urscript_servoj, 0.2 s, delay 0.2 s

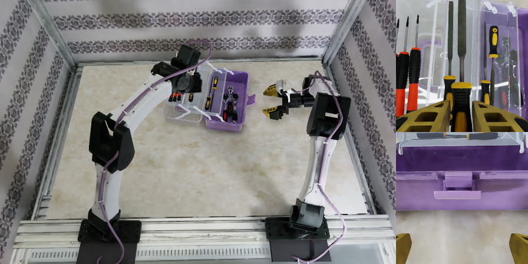R joints -13 151 118 -73 -73 -106, 480 -261 51, 16 95 -28, 98 -17 -2, 84. L joints -30 121 113 -47 -6 -26, 467 27 184, 54 -22 -81, -14 -98 17, 16. Camera -170 2 965, 49 1 -87, -1 -100 -2
servoj([-0.2351, 2.6311, 2.0550, -1.2696, -1.2823, -1.8497]) # right
rq_move(25) # right
servoj([-0.5198, 2.1051, 1.9722, -0.8257, -0.0973, -0.4528]) # left
rq_move(211) # left

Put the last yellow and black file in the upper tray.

rq_move(24) # right
servoj([-0.5282, 2.1301, 1.8883, -0.7129, -0.0844, -0.4323]) # left
rq_move(255) # left
